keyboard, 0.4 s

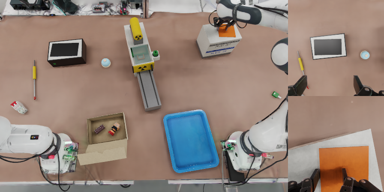R 487 870 782, 15 99 0, 99 -15 -3, 45. L -497 592 673, -2 100 6, 100 2 1, 84. Camera 1053, -1 94 35, 100 1 0

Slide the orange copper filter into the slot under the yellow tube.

R> d19 f1 s1 x1
